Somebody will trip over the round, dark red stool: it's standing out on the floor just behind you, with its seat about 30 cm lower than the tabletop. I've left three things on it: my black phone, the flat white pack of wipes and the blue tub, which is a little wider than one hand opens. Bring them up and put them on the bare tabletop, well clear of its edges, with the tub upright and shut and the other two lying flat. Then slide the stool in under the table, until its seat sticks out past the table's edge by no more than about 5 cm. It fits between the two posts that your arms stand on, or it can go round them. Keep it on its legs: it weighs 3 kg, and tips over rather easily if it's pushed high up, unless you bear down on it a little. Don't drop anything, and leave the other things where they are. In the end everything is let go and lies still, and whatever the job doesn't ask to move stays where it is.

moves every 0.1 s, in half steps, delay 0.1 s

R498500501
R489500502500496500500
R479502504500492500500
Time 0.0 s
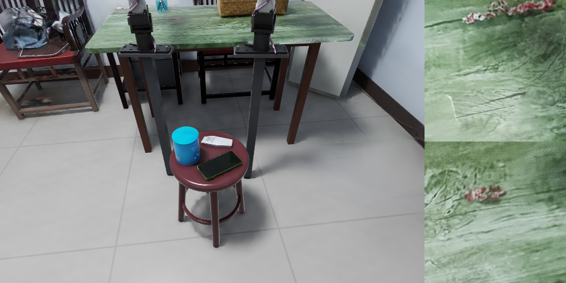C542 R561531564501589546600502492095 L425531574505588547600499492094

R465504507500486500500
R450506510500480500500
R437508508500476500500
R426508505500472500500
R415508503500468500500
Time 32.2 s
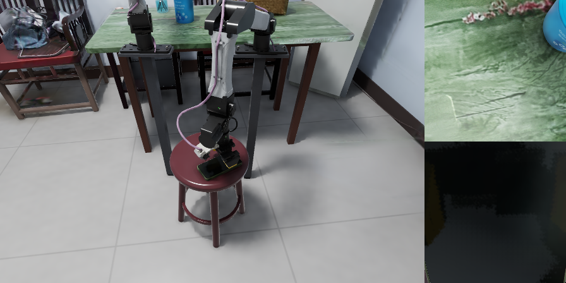C542 R506674416502600504448498585093 L425531574505588547600499492094

R490520487493500504500
R491520489493500504500
R493520488495500503500
R495522491
R494520494
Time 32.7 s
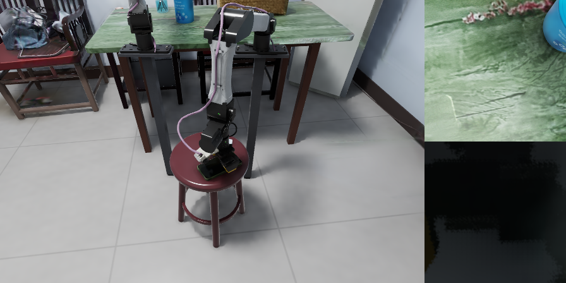C542 R505678416502600502447499585093 L425531574505588547600499492094

R493518493
R493518493
R493512493
R494506494
R494504494
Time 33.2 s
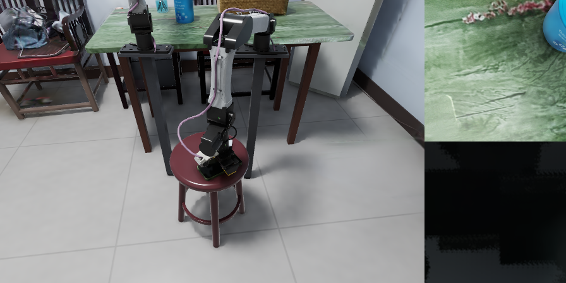C542 R505681415502600502447499585093 L425531574505588547600499492094

R495504496
R495502496
R495504496
R497504495
R497502495
R498502497
R499500498497502502468
R499496498498502501468
R500496500498502501481
R500496504500500500482
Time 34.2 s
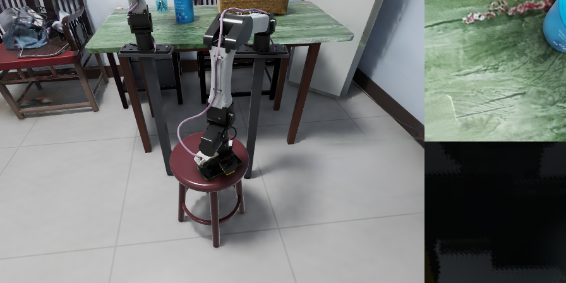C542 R505682414501600501447500585080 L425531574505588547600499492094

R500496504500500500482
R503496505
R503496505
R503496505
R503496505
R503496505
R503474505
R503454505
R497416511
R490378511500502500490
R476348522497504502490
R464340534491508505490
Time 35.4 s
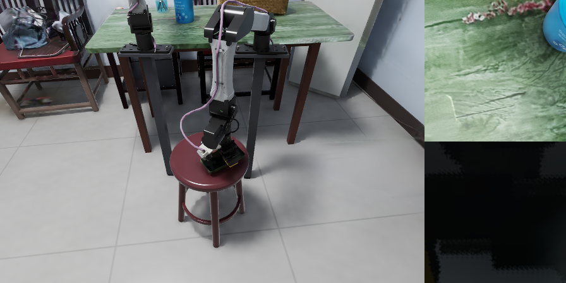C542 R508675421503600504447498585080 L425531574505588547600499492094

R462348561493510504490
R467364581497508502490
R472372588498506501490
R473372589498504501490
R475370590498504501490
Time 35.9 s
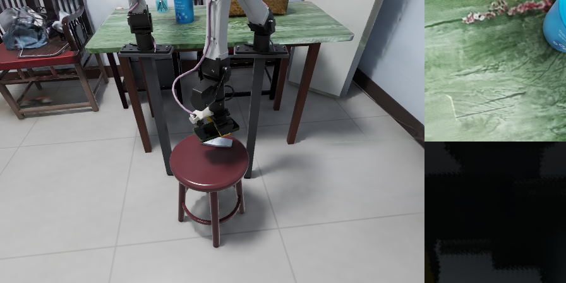C542 R501648437501600500455500589080 L425531574505588547600499492094

R476372592501504502490
R481374596502502499490
R488378603503502498490
R492378610505502497490
R499380613506500494490
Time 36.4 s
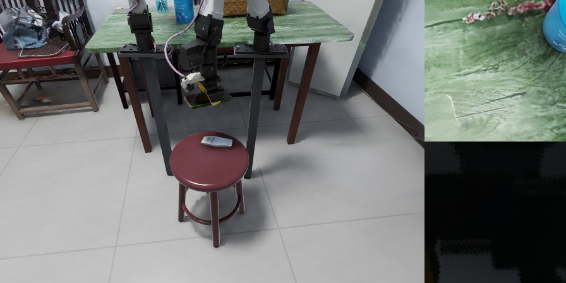C542 R494625455498600498462502593080 L425531574505588547600499492094

R503384616506500494490
R508388617506500491490
R516396614506498491490
R519400608505496490490
R516404596503496493490
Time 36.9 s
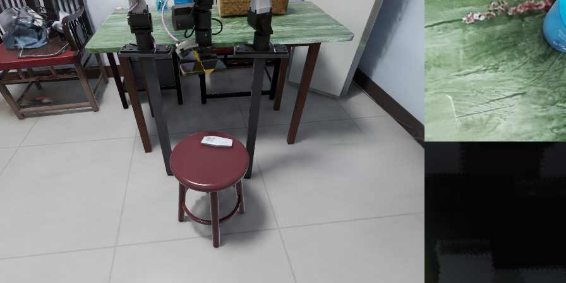C542 R491607477499600499469501595080 L425531574505588547600499492094

R511408587502496496490
R514418580502494496490
R516424577502494496490
R518430576501496497490
R518430576
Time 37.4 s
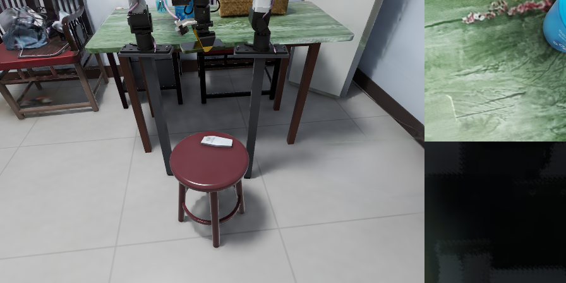C542 R490596492500600499472501596080 L425531574505588547600499492094

R519432577502496499490
R519434577503496501490
R522440578503496501490
R526442578501496502490
R529448578501496502490
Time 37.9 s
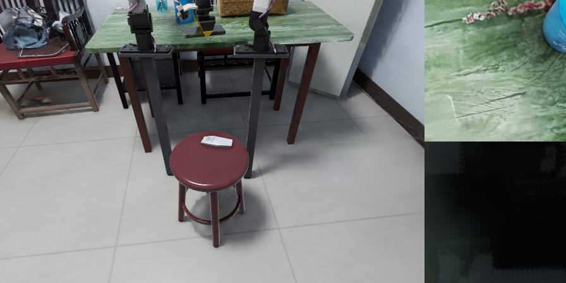C542 R491588511501600499477501597080 L425531574505588547600499492094

R529452578501496502490
R533460576501496502490
R534468575
R536480574501494497490
R537486571501494497490
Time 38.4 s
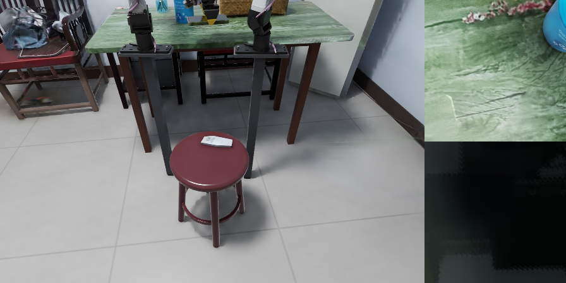C542 R495584527500600500481500598080 L425531574505588547600499492094

R537492571501496497490
R538494573
R535496577504496502490
R532498579505496504490
R530498580505496504490
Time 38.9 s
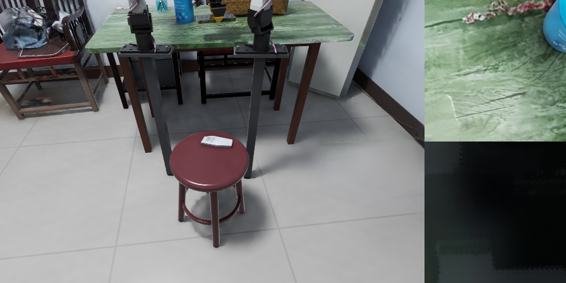C542 R504587543502600497485503599080 L425531574505588547600499492094

R528498581505496504490
R528498581505496504490
R530496580505498504490
R529500578505498504490
R528506577505498504490
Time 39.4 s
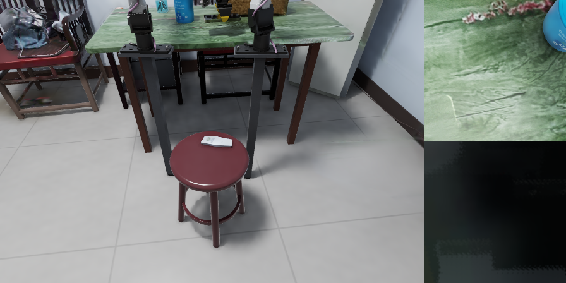C542 R510591558502600497487503599080 L425531574505588547600499492094

R520518560505496501490
R515526544504496502490
R509524530504496502490
R504508518504496502490
R504506510
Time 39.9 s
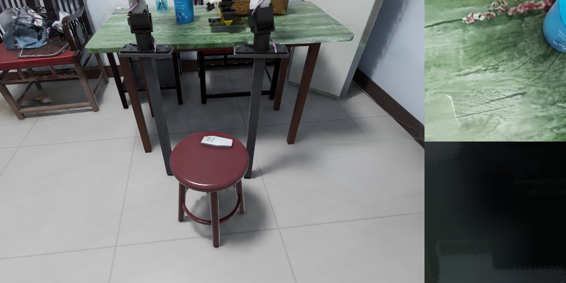C542 R514600568501600498487502599080 L425531574505588547600499492094

R503508501
R503512498
R506514491
R506512491
R506508491
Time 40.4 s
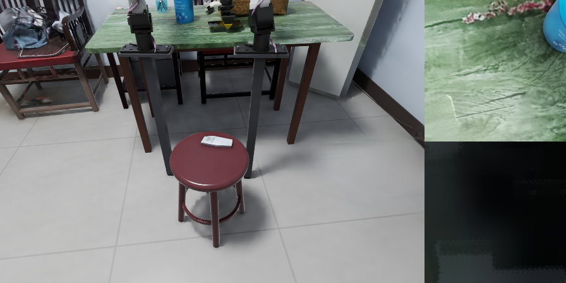C542 R514603570500600499486501599080 L425531574505588547600499492094

R506508491
R506508491
R506504491
R506498491
R506492491
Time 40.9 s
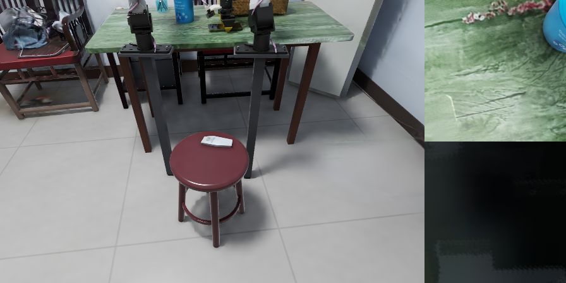C542 R514606570500600500486500599080 L425531574505588547600499492094

R507492489
R507492489
R507492489
R507492489
R505492490
R503492489
R502492492
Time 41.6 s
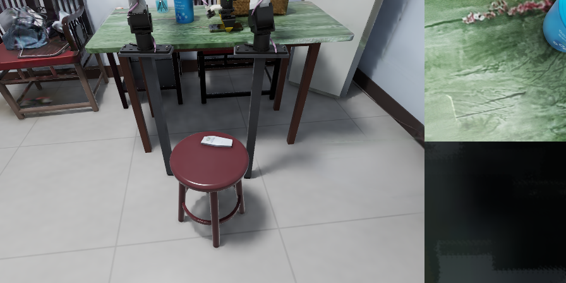C542 R515606569501600499486501599080 L425531574505588547600499492094

R499492494
R497494499
R495494503
R494494506
R495496508
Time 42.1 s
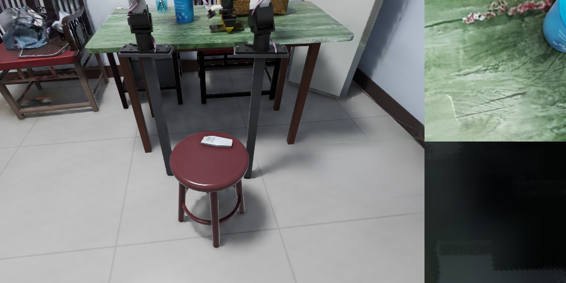C542 R515606568501600497486503599080 L425531574505588547600499492094

R495496508
R497498507
R497498507
R497498507
R497498507
R497498507
R497498507
R497498507
R497498507
R497498507
R499498505503500501514
R498498504503500501514
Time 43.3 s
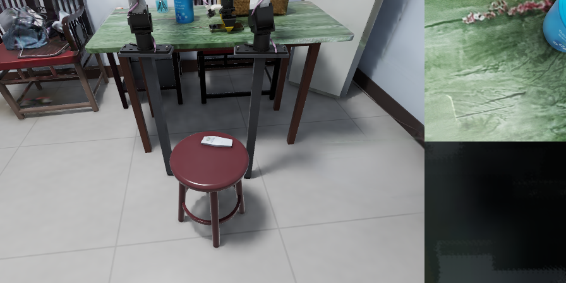C542 R515605568501600498486502599081 L425531574505588547600499492094

R499500503503500501513
R500502500
R502506496
R503508493
R503486493
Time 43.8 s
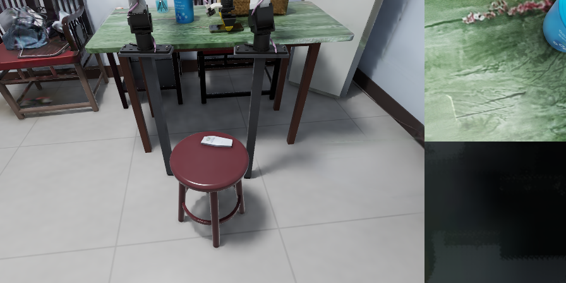C542 R515604569500600500486500599093 L425531574505588547600499492094

R503464493
R499428479496502498500
R495400465497504499500
R494414436496506498500
R491442409492508495500
R490484391487510494500
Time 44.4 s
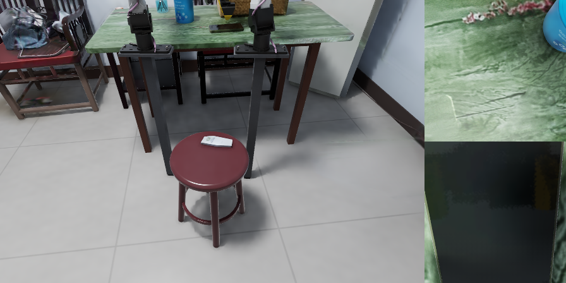C542 R511588566497600506487493599093 L425531574505588547600499492094

R495516384484512493500
R497528387486512492500
R495526395490514495500
R490522403492514495500
R489522409495516496500
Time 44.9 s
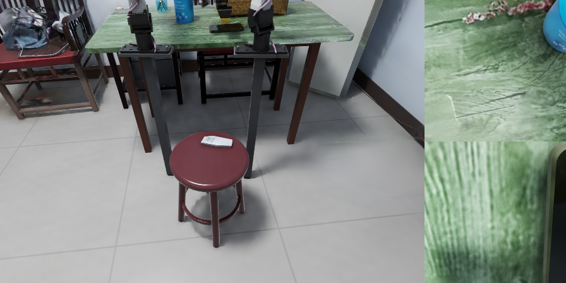C542 R508590545499600501489499599093 L425531574505588547600499492094

R487524410496516498500
R488526411498516497500
R489528413499516498500
R490530415499518498500
R494532417499518498500
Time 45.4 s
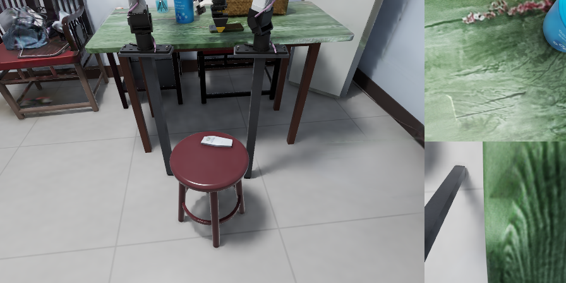C542 R504593527500600500492500600093 L425531574505588547600499492094

R492534418499520498500
R493538420499520498500
R496540420499520498500
R497542422499520498500
R497542422500520500500
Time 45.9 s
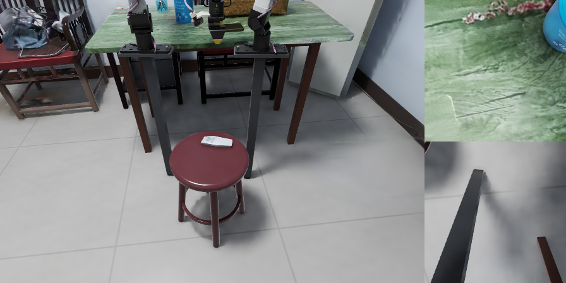C542 R502599510500600500496500600093 L425531574505588547600499492094

R496546425500522500500
R496548425500522500500
R497550427500522500500
R500554427501522497500
R504558430501522497500
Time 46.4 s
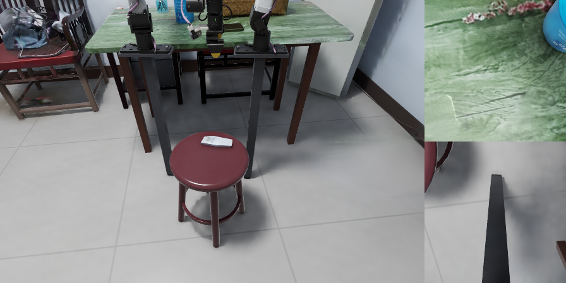C542 R501606494500600499499501600093 L425531574505588547600499492094

R505560431502522499500
R503562432502522499500
R504562434501522502500
R503564435501522502500
R505564436501520502500
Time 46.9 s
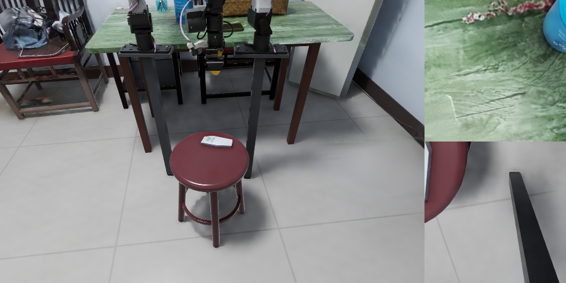C542 R502616480501600500504500600093 L425531574505588547600499492094

R504566437501520502500
R504566437501520502500
R503564435502520503500
R498560431500518504500
R491558428500518507500
